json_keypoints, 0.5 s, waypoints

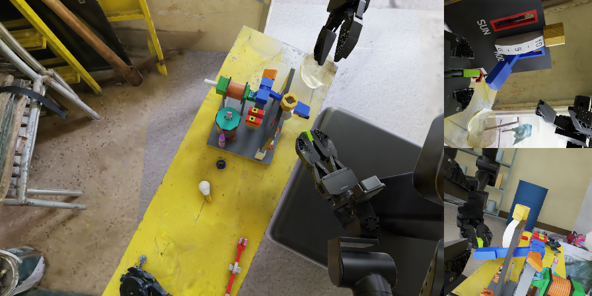R 242 -141 250, -12 97 -22, 37 -16 -91, 51. L 199 8 138, 75 -63 -19, -66 -74 -12, 10. Camera 314 268 913, 9 -18 -98, -90 -44 0
{"right": {"points": [256.4, -256.7, 276.7, 228.5, -134.9, 282.8, 255.1, -146.3, 217.9]}, "left": {"points": [109.3, 84.5, 160.9, 189.5, -2.8, 136.6, 209.1, 19.4, 140.2]}}

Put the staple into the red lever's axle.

{"right": {"points": [258.2, -211.5, 285.9, 205.7, -98.0, 279.0, 236.6, -110.2, 215.5]}, "left": {"points": [109.4, 72.1, 196.4, 181.4, -24.2, 189.1, 196.1, -11.5, 193.8]}}
